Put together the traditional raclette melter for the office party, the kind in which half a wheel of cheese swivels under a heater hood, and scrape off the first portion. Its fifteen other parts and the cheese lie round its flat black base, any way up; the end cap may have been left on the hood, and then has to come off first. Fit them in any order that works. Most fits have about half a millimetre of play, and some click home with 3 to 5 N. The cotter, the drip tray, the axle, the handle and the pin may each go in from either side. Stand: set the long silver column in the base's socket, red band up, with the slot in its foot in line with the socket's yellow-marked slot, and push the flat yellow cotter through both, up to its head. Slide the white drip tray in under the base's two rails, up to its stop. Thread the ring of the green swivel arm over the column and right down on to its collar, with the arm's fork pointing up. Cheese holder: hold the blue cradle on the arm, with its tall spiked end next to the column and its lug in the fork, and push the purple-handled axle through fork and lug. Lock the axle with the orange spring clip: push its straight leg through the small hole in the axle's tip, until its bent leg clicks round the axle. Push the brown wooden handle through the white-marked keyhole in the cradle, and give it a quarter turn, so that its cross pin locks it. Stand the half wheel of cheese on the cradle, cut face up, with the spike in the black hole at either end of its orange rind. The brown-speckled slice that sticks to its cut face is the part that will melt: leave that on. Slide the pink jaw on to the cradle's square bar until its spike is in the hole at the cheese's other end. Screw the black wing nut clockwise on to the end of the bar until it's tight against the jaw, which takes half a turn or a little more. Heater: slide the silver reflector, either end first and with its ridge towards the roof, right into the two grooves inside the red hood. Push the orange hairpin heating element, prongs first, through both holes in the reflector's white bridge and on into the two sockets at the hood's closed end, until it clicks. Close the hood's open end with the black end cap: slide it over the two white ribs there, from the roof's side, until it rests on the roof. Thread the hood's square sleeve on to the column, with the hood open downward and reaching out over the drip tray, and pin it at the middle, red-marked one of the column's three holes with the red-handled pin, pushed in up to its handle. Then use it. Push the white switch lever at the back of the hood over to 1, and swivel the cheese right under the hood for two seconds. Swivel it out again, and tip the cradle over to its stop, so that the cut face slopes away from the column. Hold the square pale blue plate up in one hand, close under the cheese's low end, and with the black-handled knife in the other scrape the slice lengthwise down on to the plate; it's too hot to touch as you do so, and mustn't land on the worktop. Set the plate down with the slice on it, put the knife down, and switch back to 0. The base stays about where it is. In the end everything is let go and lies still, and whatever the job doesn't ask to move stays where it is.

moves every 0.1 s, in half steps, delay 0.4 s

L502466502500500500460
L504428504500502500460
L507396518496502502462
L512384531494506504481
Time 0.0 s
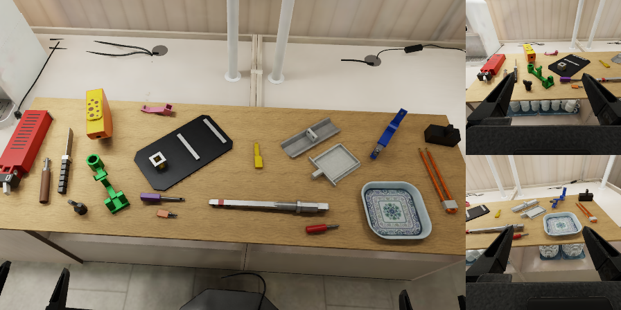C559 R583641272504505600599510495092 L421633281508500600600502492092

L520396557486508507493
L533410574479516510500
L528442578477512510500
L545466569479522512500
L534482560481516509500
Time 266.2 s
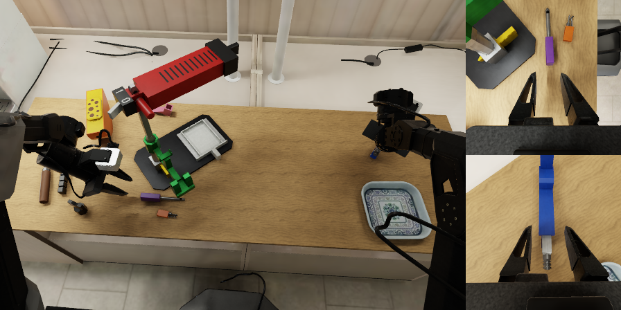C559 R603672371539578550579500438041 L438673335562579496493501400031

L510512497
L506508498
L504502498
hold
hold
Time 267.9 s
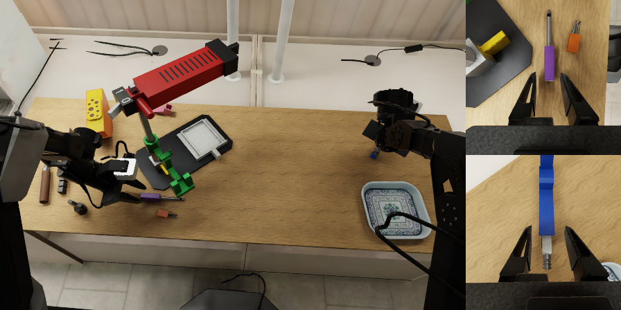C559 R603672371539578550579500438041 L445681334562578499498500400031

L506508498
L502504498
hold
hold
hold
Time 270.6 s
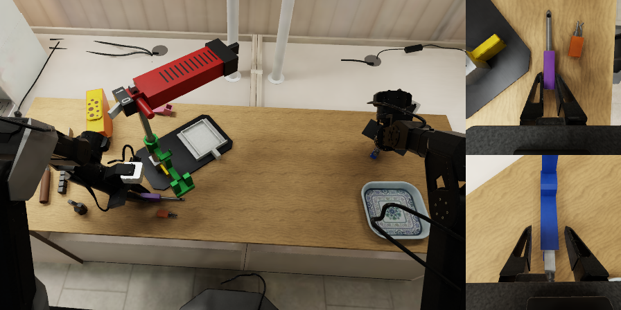C559 R605677375539577550579500438041 L447684334562578499498500400014

R502504500
R502504500
R502504500
R502504500
hold
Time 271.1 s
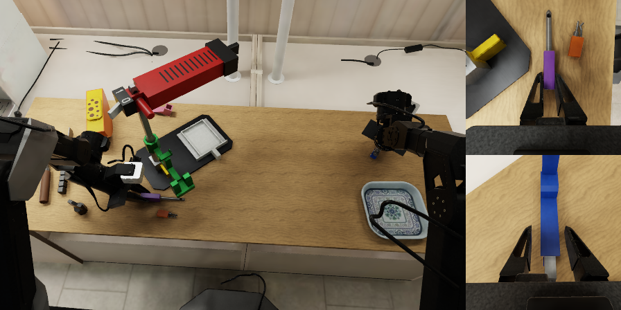C559 R606678376539577550579500438041 L447684334562578499498500400014

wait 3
R500500500500500500472
R500500500500500500472
R500500500500500500484
R500500500500500500490
R500500500500500500490
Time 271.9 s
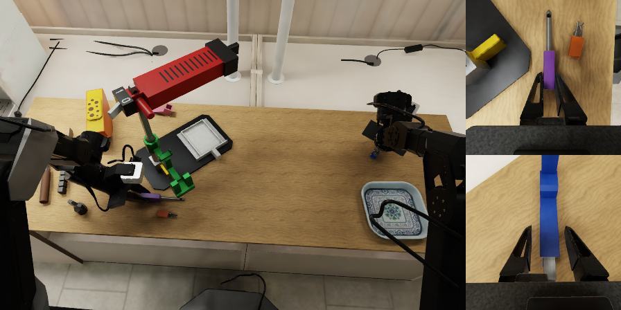C559 R606679376539577550579500438029 L447684334562578499498500400014

R500500500500500500490
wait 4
R496468500 L498468502
R494436498500498500490 L494436506502498500490
R483422485492490501490 L479424516505486508490
R474416472486482501490 L465428520507478516490
R457446463482476499490 L455454515505472518490
R441476460480472499490 L453474513505468518490
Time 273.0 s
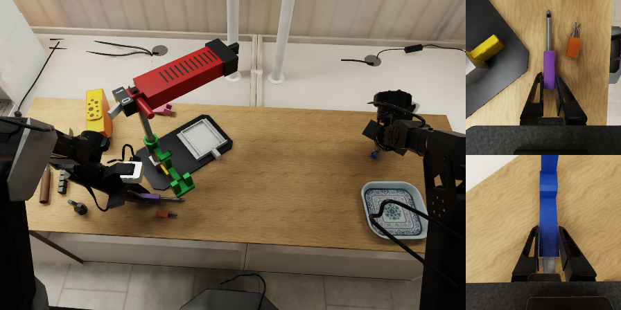C559 R606677375539579547579498438024 L447680333562578497498498400014

R427494465482468501490 L454486507505470516490
R424496471486468501490 L460490505507472512490
R443492482492478501490 L472490502507480508490
R441488488496480500490 L474492496504482506490
R431488491498476498490 L472492494504476506490
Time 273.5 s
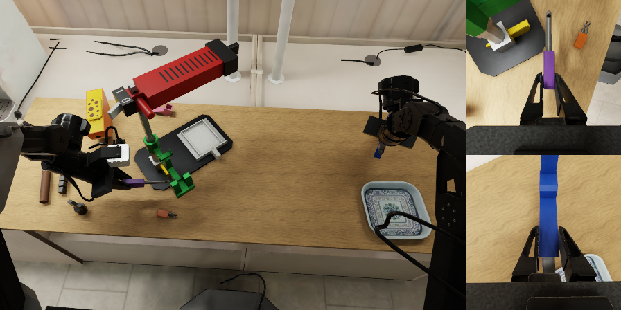C559 R598667368530585543589491455024 L438671337550586512520502402014

R425486491500474500490 L470490494506476504490
R421486493502476500490 L475486484508478501490
R424484497506478500490 L474486476508476499490
R420484500506476500490 L476484470508476499490
R448486498504484502490 L483490481504486500490
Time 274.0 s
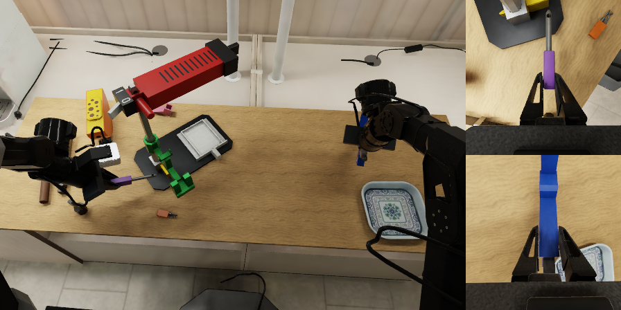C559 R580667364519589542597489478024 L431670337540588526541508409014

R450486500506486502490 L494486466506490494490
R438482500508484501490 L498482448507486489490
R420480500510478501490 L499476432507484487490
R444482498508484501490 L499482460505490492490
R450482498508488501490 L511486459505496490490
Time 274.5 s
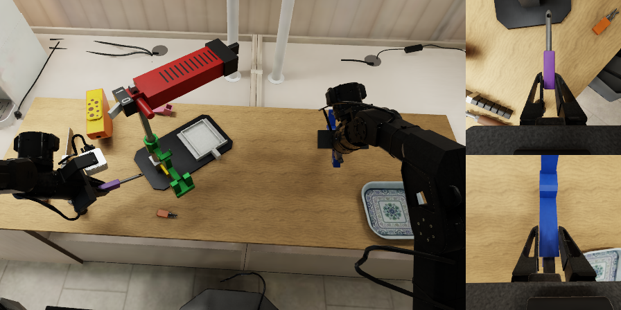C559 R566666363512588546599490493024 L427667332536586536554511417014

R440480498510486501490 L524484448507500483490
R421478495512480501490 L529480432507500481490
R446482496508486501490 L515486461505498490490
R450480496508490503490 L529490478504502494490
R439478494510488503490 L549488483503506490490
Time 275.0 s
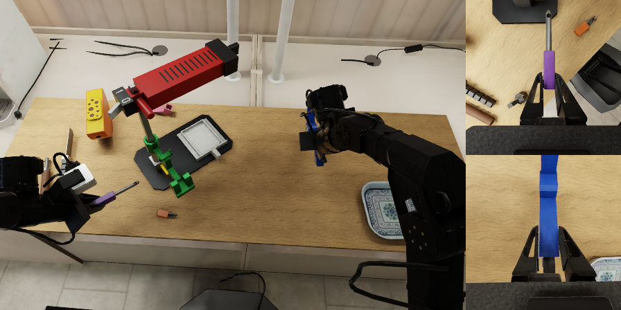C559 R553664363505585552599491505024 L428664320542580542562509422014

R421474491512482503490 L564486473505512486490
R445480494508488501490 L539490483503508492490
R451478493510490503490 L530496504
R439478490512486505490 L536498524
R423472487515484507490 L544496531504506500490
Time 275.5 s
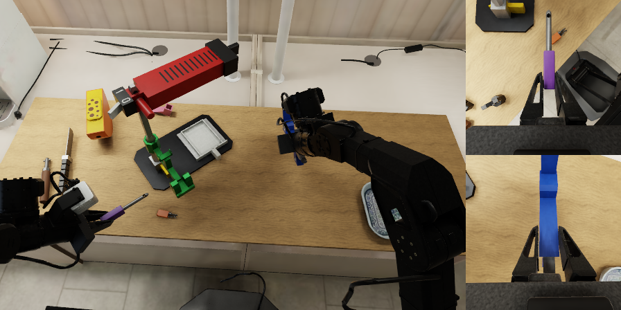C559 R535661362496581558598492518024 L439660311552573544562503421014

R445478488508488503490 L527498518
R449478488508490503490 L511498507
R441476486510488505490
R425472483515484507490
R447476486510490505490 L500496502
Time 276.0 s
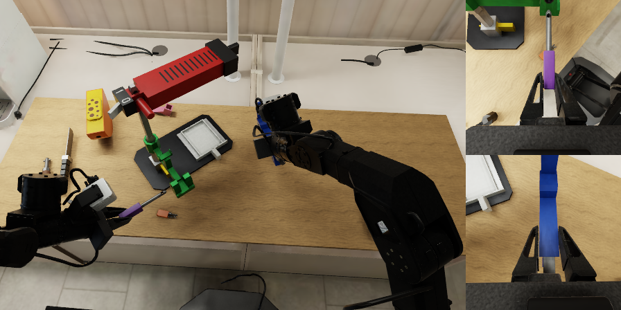C559 R523658360488577563596493527024 L446660313554572543560502420014

R451476483508492505490 L500496502
R440474480511488507490
R428468477513486509490
R451476481509490507490
R453476481509492507490
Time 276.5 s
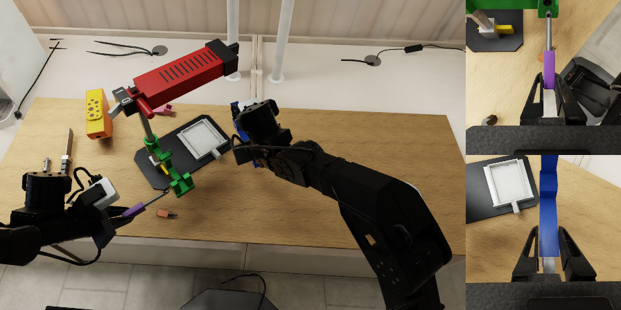C559 R510655357479572566593494536024 L447660314555572542559503419014

R442472478511490509490
R428466471513488509490
R425468463513486509490
R427468465513486511490
R444472470511490511490
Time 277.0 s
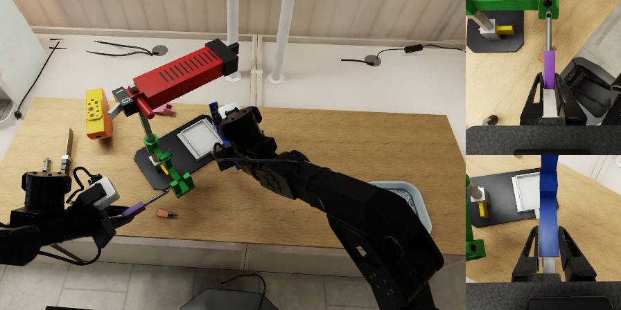C559 R497651353469566569590496544024 L447660314555572543559503419014

R448476470509490509490
R452480469509492509490
R464484478507494508490
R469486480506494506490
R471486480506494506490
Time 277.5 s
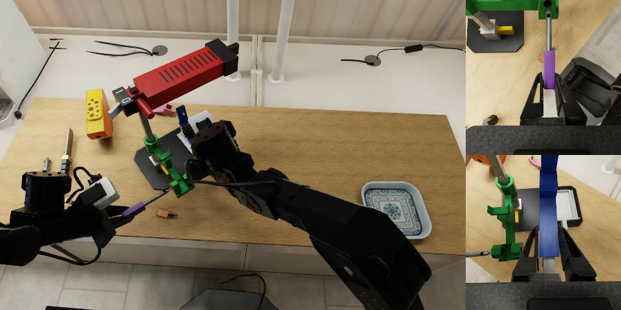C559 R482647347458558570585498552024 L447660314555572543559503419014

R473488482504496506490
R481492485
R485494489502498504490
R485494489
R483494487504498504490
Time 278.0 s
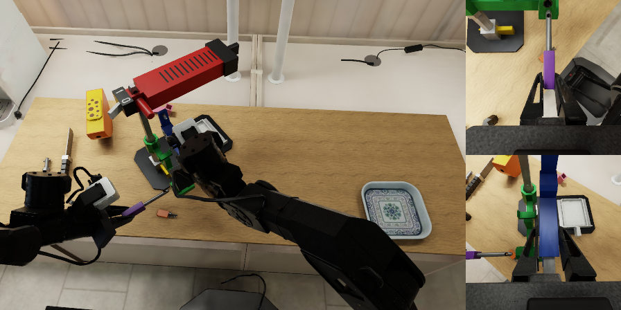C559 R474644342451552570582500557024 L447660314555572543559503419014

R483496487504496504490
R485496487504498504490
R485498487502498504490
R487496489
R494494494
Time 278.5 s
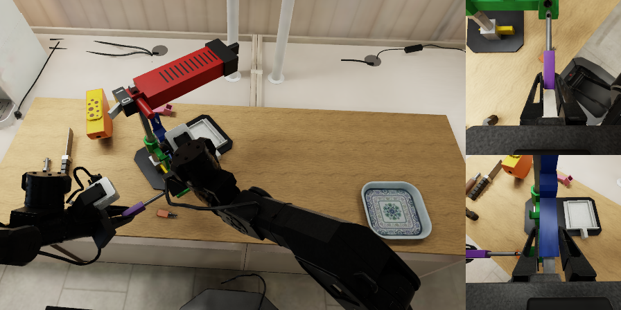C559 R470644340448549570581501559024 L447660314555572543559503419014

R496494496
R496494496
R496494496
R496494496
R498494498
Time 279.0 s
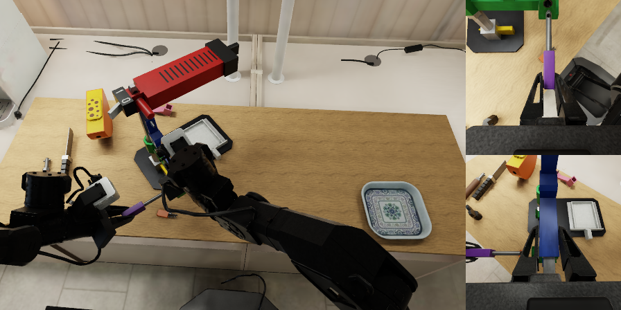C559 R469645338448549570580501560024 L447660314555572543559503419014

R500496500
R500496500
hold
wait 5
R502500504
R503502508502498502490
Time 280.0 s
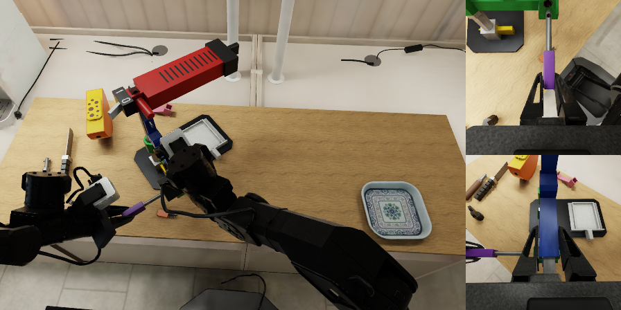C559 R468644338447548570580501560024 L447660314555572543559503419014

R502502506
R502504504
R504504504
R502502504
R502502504
R502502504
R502502504
hold
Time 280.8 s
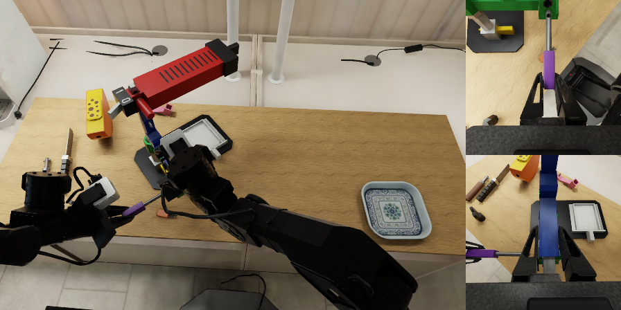C559 R468644338446547570580502560024 L447660314555572543559503419014

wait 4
R500504500
R500506500
R498508498
R496510494
R496510496
R498510498
